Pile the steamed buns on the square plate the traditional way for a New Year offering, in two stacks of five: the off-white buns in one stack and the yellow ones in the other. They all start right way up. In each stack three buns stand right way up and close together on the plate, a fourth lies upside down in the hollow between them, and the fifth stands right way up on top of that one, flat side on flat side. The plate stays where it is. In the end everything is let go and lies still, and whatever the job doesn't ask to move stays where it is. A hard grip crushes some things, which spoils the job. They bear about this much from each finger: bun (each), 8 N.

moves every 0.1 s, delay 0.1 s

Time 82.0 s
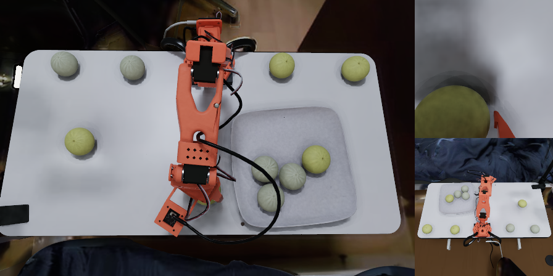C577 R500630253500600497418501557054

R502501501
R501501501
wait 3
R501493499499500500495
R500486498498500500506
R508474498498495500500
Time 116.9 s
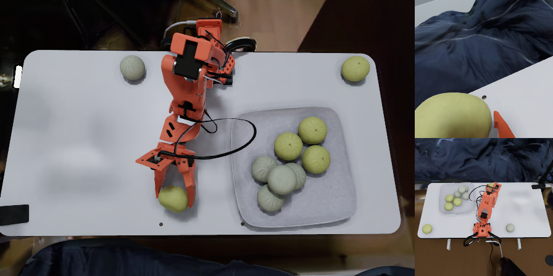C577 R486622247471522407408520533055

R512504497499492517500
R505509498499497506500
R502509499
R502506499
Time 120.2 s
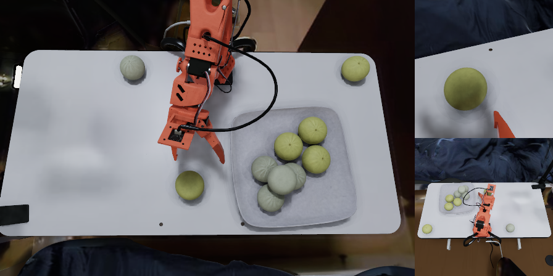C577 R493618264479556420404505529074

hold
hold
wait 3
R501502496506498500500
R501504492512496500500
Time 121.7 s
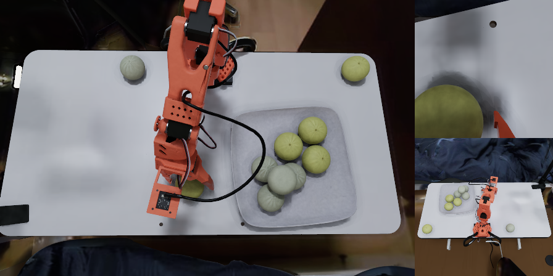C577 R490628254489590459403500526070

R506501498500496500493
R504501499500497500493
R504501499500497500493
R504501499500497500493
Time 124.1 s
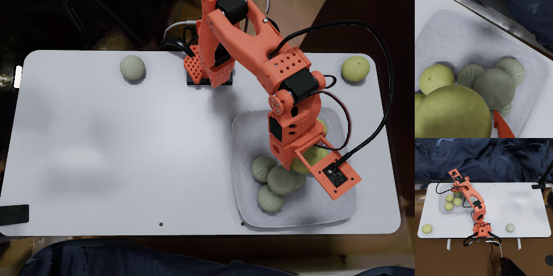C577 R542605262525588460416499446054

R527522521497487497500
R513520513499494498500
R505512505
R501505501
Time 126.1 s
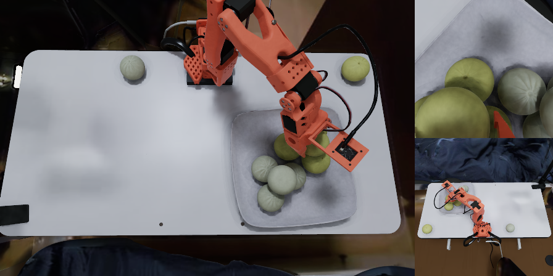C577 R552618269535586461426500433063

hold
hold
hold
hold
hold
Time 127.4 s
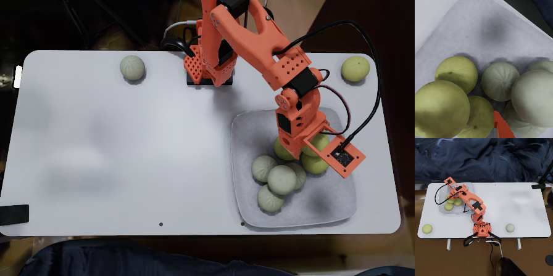C577 R544612265528587460419500442065

R432490476500532500500
R428494486501534500500
R427496495501535499500
R428498505501535499500
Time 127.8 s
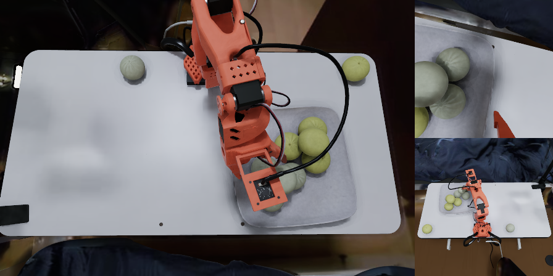C577 R517609256508587452401500483067

R429499513501535499500
R431500525501536499500
R435502533501537499500
R442503542500538499500
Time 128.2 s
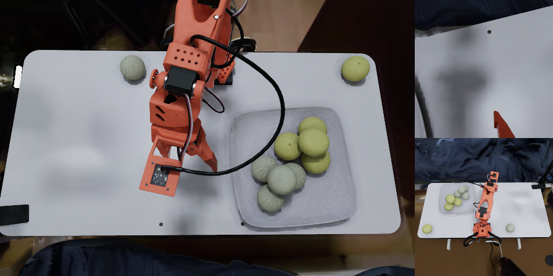C577 R488609263486588456406501533067

R447504550500539499500
R457506558500540499500
R466508563500541499500
R477510567500542500500
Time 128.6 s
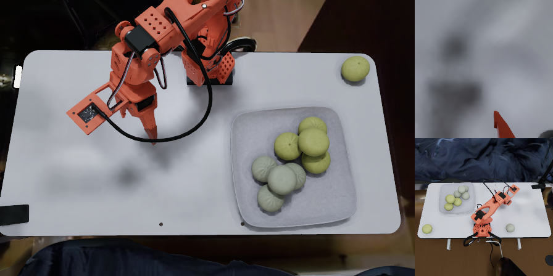C577 R468612284466589470437502578067

R485511569500543500500
R498511566500542500500
R509512562501541499500
R511509543500530499500
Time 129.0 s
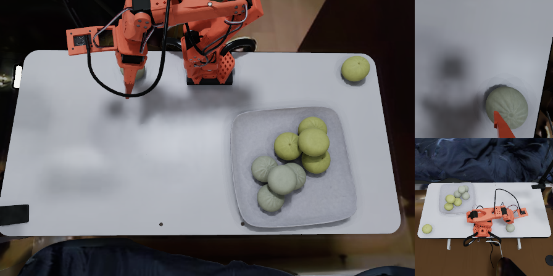C577 R464617311458590494491502600067

R510506527500520499500
R505502512500510500500
R502500505500504501500
R501500502
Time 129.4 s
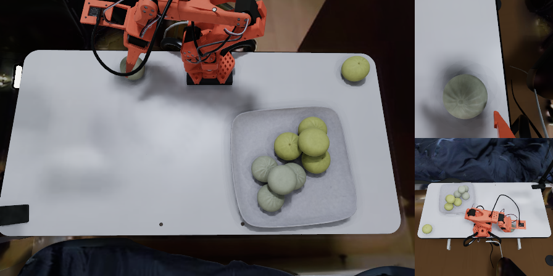C577 R466619321458591505515502599067

hold
hold
R499508501
R497516502
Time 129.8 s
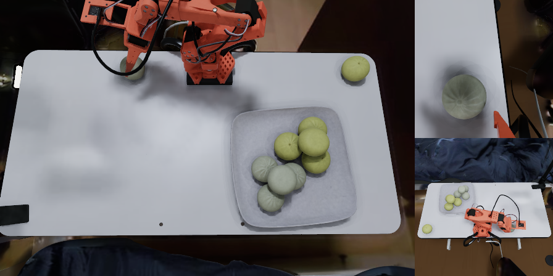C577 R466619321458590505515502599067

R496522502
R498526501500500498500
R500521500500500497495
R501515500500500497495
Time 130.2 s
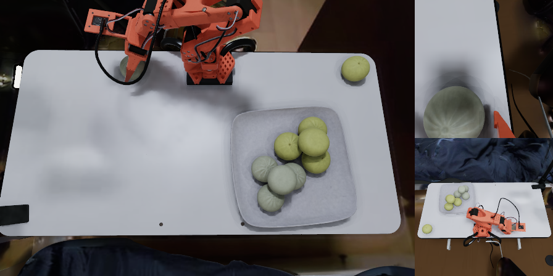C577 R464627322456590506516501599067

R500508498500498498493
R500505495500496499493
R500502495500497499493
R501502496500498499493
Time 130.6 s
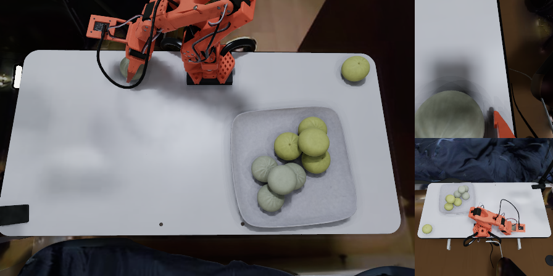C577 R464629321457590506515501599058

R501501497500498499493
R501501498500499499493
R500501499500500499495
hold
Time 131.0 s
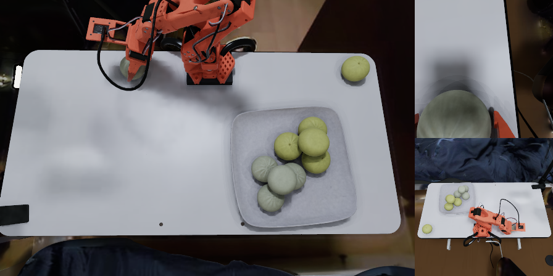C577 R463630321457590505513501599051

hold
hold
R499494500500499500495
R498487500500499500506
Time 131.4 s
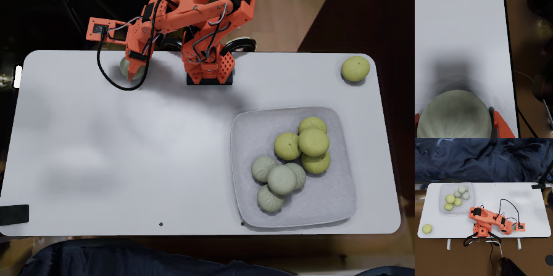C577 R464630321458591505513501599051

R493482485499491501500
R485477472499482505500
R486479458499474505500
R490483451499470503500
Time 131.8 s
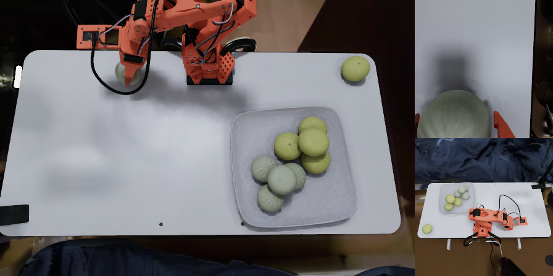C577 R462624313459591497495501600051

R499486447499469501500
R504487446499470501500
R511488447499471501500
R516488449499472501500
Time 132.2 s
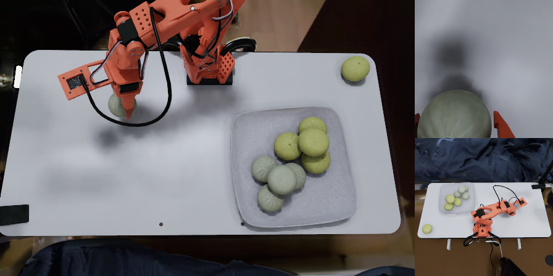C577 R462619292463591479453502588051

R522488451498472502500
R526489453498473502500
R532490457499474501500
R536489459499474501500
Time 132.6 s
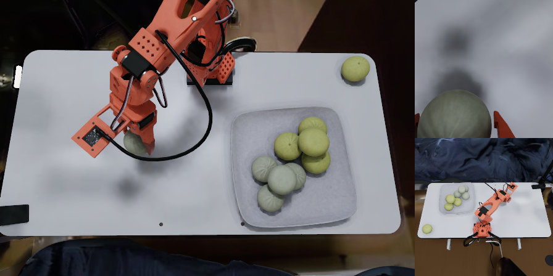C577 R471615272474590466423502564051

R541489464499474501500
R543489468498475501500
R547490472498475501500
R549490475498476501500
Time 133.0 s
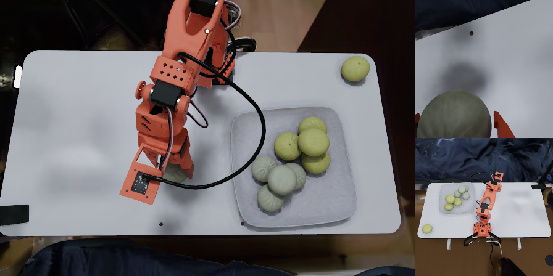C577 R488612258488590459405501531051

R551489482498477500500
R553489486498477500500
R554490491498477500500
R554490495498478500500
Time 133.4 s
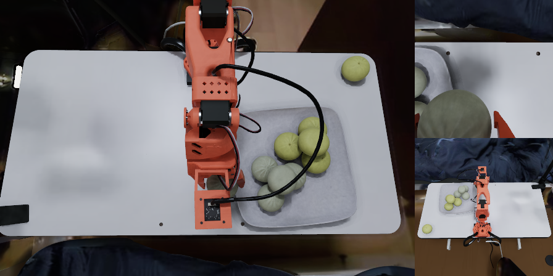C577 R509609251502590456400501498051

R552490500498479500500
R550490504498479500500
R539493505498484500500
R530495505498488499500
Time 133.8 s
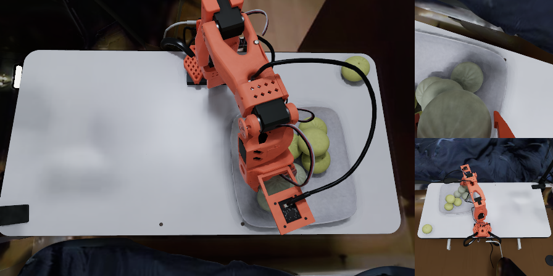C577 R529606252514590458405500469051

R515503502498495499500
R507507499497498498500
R502507499
R502504500
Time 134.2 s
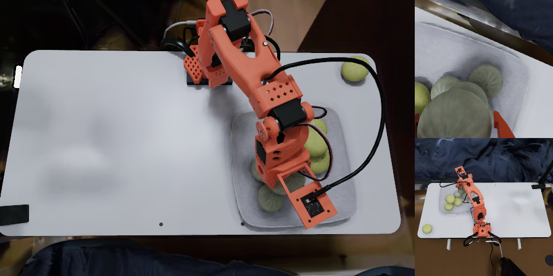C577 R534609253517590460407500462051

R502500499498500499514
R502498500499500499508
R501498500499500499505
R502497500
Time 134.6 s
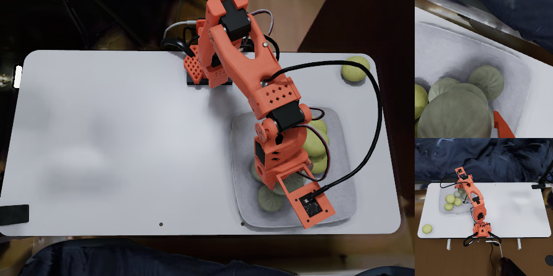C577 R535610253517589459407500462060

R502498500
R501498500
R501498500
R501498500
R501498500
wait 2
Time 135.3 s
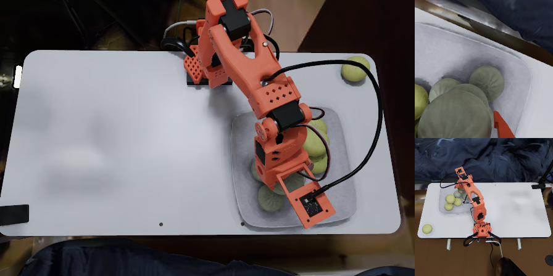C577 R535610253517589458407500462060

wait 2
R497500499501501500500
R493500499501503501500
R494491500
R496480501
R514468507500493500512
R532461514500483501512
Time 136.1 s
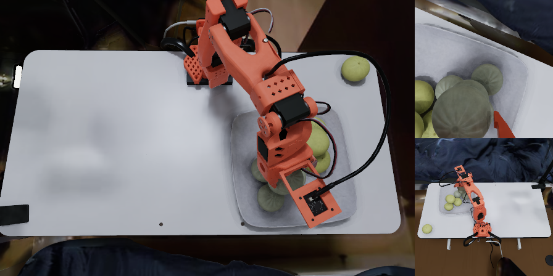C577 R535603254518589459408500462061

R550476524498475501508
R559495531498471501500
R559507539499470502500
R554513543499471502500
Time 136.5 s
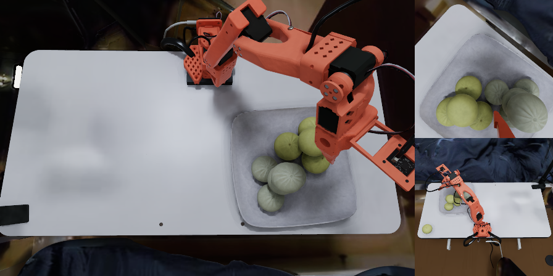C577 R555594265532588463425499434071

R547521548501471504500
R541527551502472507500
R533532554501474506500
R530536556500475503500
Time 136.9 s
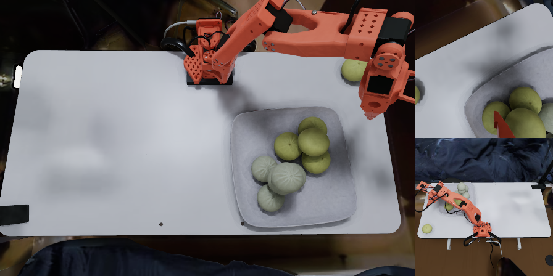C577 R574602285539589478457497410071

R521537556500476504500
R517536554499477503500
R509530539500484503500
R503522525500490504500
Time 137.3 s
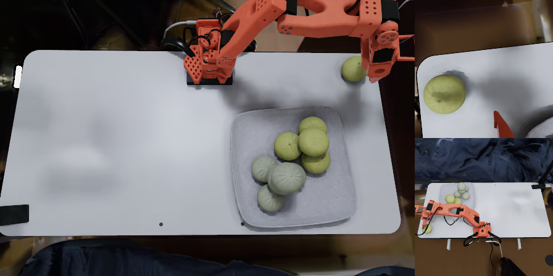C577 R584614307544589491487496401071

R501511510500495502500
R499507503
R499504499
R499503499
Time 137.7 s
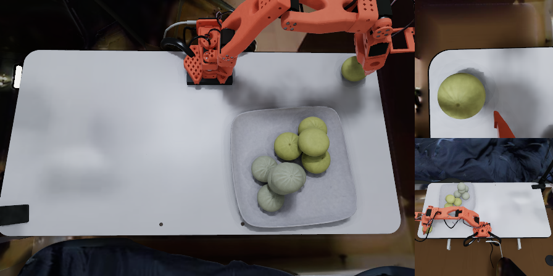C577 R585618311543590494493496400071

R499503499
R499502499
R499502499
R499502499
hold
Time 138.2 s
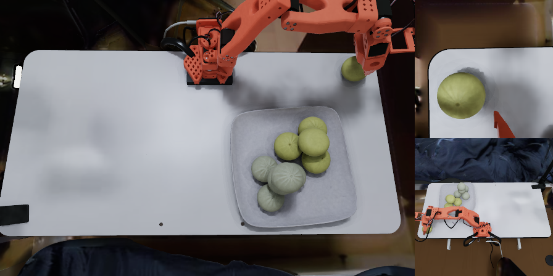C577 R585618311543590494494496400071

hold
hold
R502508497500501501500
R503516494
R503523496500502501500
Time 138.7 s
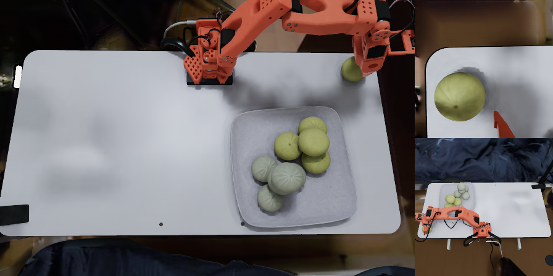C577 R585620311542591494494496400071

R504524498
R503519497501502501496
R502512498
R503505502500500499493
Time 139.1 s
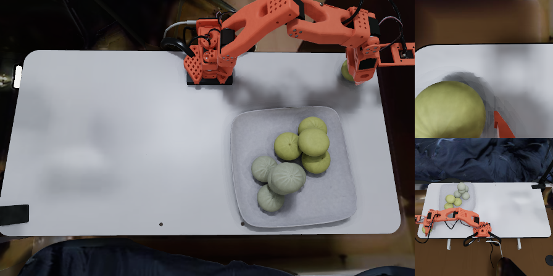C577 R586629311540591494495495400069

R503502506500498498493
R501500505500499499493
R501499503500500500493
R500500502500500500493
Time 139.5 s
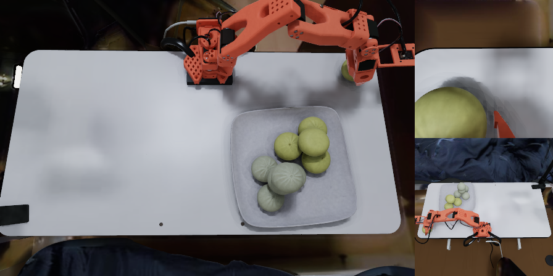C577 R587630311542590494495495400060

R500500502500500500493
hold
hold
hold
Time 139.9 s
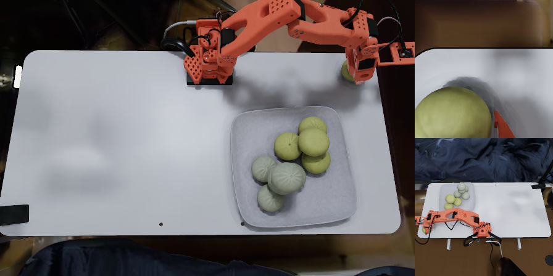C577 R587630312542590494496495400055

R501493498500501499495
R501486496500502500506
R496481486500504500500
R494475477499506498500
R488473465499511497500
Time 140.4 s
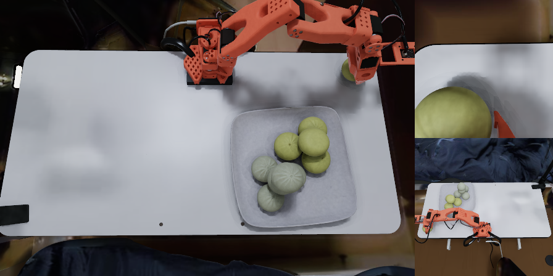C577 R585627310539592493493496400055

R484475459499514497500
R479477457499515497500
R476478458499516497500
R473477460498516497500
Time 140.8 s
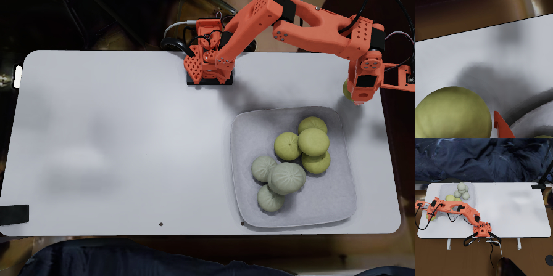C577 R578619294538591485472495404055

R471478462498516498500
R467478464498517498500
R465479466498517497500
R466480471498516497500
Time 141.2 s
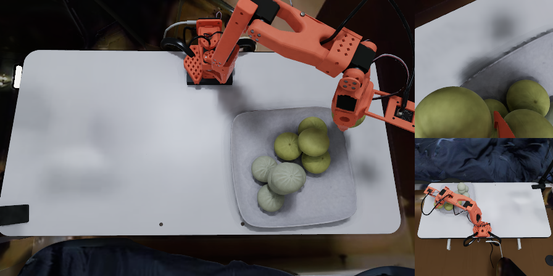C577 R565612279534591475451495413055

R466481475498515498500
R475486483498511498500
R483491487497508497500
R493500495498503498500
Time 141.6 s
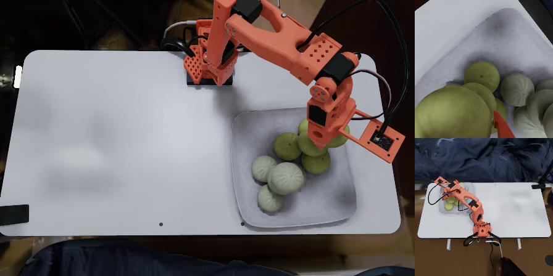C577 R554607270530590468435495424055

R499506499498500499500
R501505500
R501502500
R501498499498499498514
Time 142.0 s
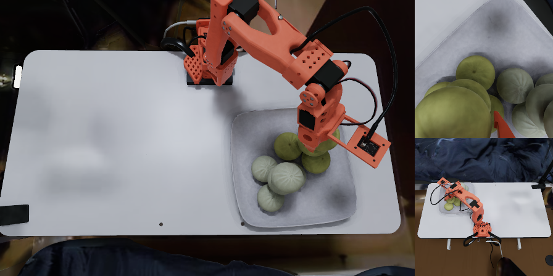C577 R552610270529590468433495426055

R501497499498499499509
R501497499498499499505
R500497499
R500497499
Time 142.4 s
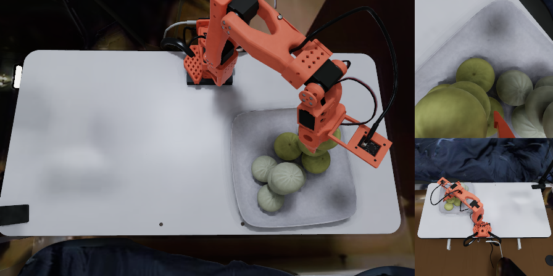C577 R553610270530590467433495426064

R500498500
hold
hold
hold
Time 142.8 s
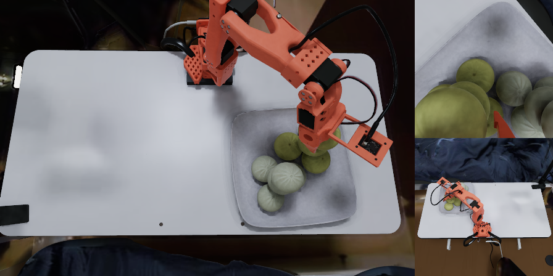C577 R553609269530589467434495425064

hold
R498499498500501500500
R496500498501502501500
R497493499
R498485499
R489476510500501500511
R479471521501500500511
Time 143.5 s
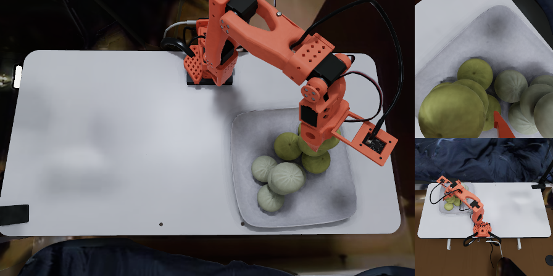C577 R551605270530590467434495425065

R479478521499500499508
R482491517
R489498509
R496499502
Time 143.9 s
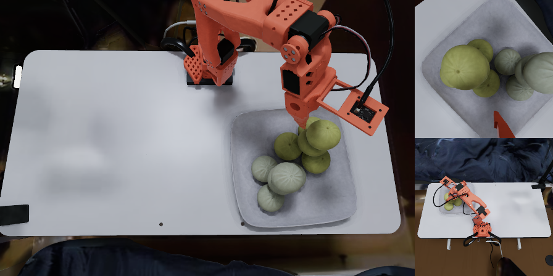C577 R544598278531589467434495425074

R498501500
R498501501
R498501501
hold
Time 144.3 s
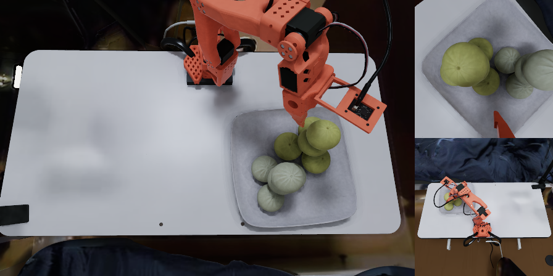C577 R544598278531589467434495425074

hold
hold
hold
hold
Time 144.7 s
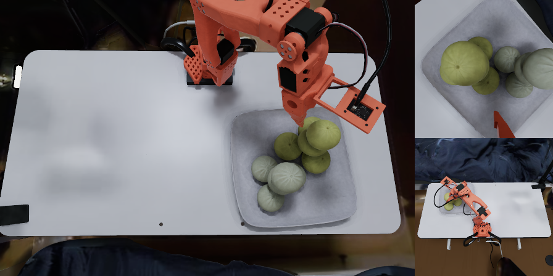C577 R544598278531589467434495425074

hold
hold
hold
hold
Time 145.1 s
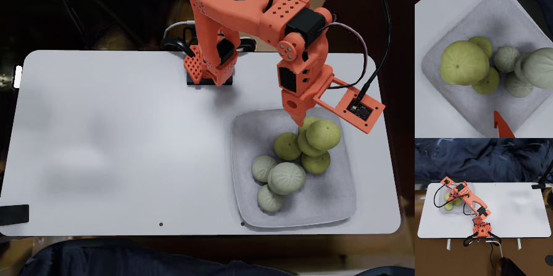C577 R543598278530589467434495425074

hold
hold
hold
hold
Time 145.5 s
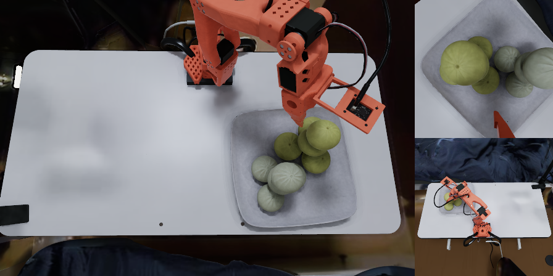C577 R543598278530589467434495425074

hold
hold
hold
hold
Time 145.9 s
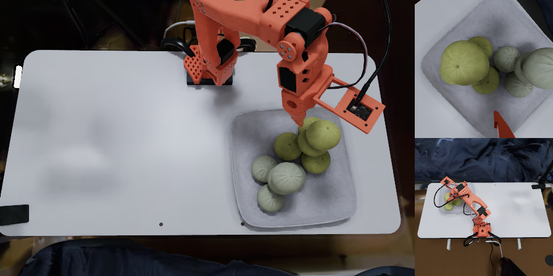C577 R543598278530589467434495425074

done
